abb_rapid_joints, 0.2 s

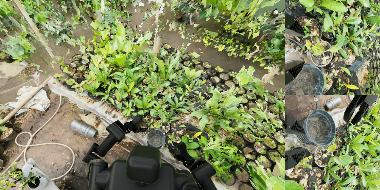R joints 52 -41 -33 -164 -51 55 2, 285 -204 293, 65 42 -64, 54 -84 0, 33. L joints -23 26 -28 -130 23 79 -21, 444 11 262, 41 -62 -67, -82 -57 2, 57. Camera -86 -2 1504, 56 4 -83, 8 -100 1
T_ROB_R: MoveAbsJ [51.8,-41.2,-32.7,-163.8,-50.9,55.1,2.4], vmax, fine, tool0;
T_ROB_R: g_MoveTo 33.2;
T_ROB_L: MoveAbsJ [-22.6,26.2,-28.3,-129.9,23.2,79.4,-21.1], vmax, fine, tool0;
T_ROB_L: g_MoveTo 56.6;

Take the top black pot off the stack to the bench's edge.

T_ROB_R: MoveAbsJ [52.6,-42.2,-33.1,-163.4,-51.6,54.3,1.6], vmax, fine, tool0;
T_ROB_R: g_MoveTo 32.7;
T_ROB_L: MoveAbsJ [-28.8,25.1,-33.0,-126.4,24.2,81.2,-24.1], vmax, fine, tool0;
T_ROB_L: g_MoveTo 48.6;
